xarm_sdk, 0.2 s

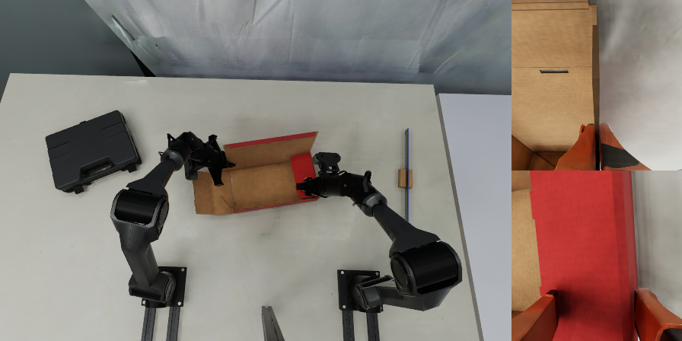R 300 -152 66, 21 31 -93, 9 -95 -30, 55. L 371 110 65, 10 -58 -81, 98 18 -1, 2. Camera 60 22 971, 31 0 -95, 2 -100 0
right.set_servo_cartesian([299.6, -151.6, 66.5, -162.3, -13.1, 1.0])
right.set_gripper_position(467)
left.set_servo_cartesian([370.6, 109.7, 65.0, -179.3, 36.1, 100.7])
left.set_gripper_position(21)

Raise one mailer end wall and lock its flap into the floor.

right.set_servo_cartesian([290.9, -144.4, 67.2, -162.8, -11.2, 1.2])
right.set_gripper_position(445)
left.set_servo_cartesian([370.7, 102.8, 64.7, -176.0, 36.5, 106.3])
left.set_gripper_position(0)
